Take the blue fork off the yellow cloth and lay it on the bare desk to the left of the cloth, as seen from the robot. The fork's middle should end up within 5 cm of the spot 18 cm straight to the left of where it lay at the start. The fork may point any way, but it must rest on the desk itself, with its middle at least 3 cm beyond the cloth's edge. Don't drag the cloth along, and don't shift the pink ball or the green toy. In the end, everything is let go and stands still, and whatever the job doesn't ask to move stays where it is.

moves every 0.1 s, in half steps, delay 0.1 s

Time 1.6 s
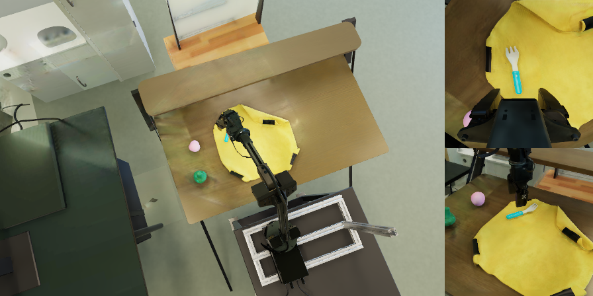C579 R505749313500600502407499537056

R495530491496488498500
R495528491496490498500
R497526490496492498500
R498524489496492498500
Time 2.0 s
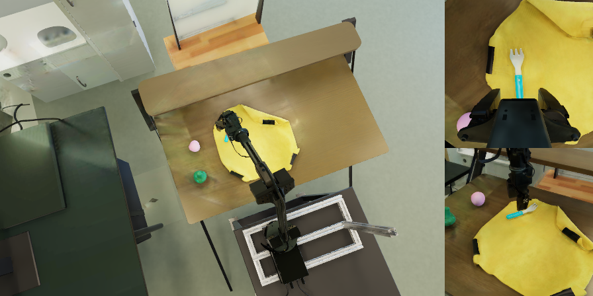C579 R504752314500600503405499530056

R498524489496492498500
R498526489495492496500
R500520488495494496500
R499516487496496498500
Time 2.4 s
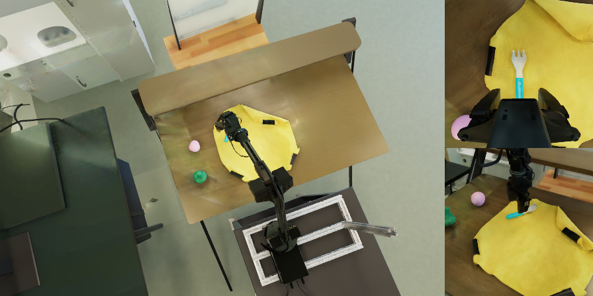C579 R504755314500600503404499526056

R498510489
R498508489
R498508489
R498508489
R498508489
R498508489
R498508489
R499506491
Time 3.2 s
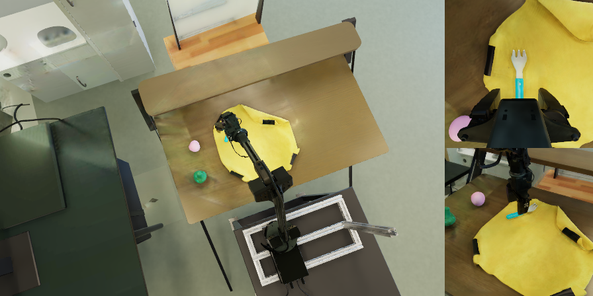C579 R504756314500600503403499525056

R499504494
R500502496
hold
hold
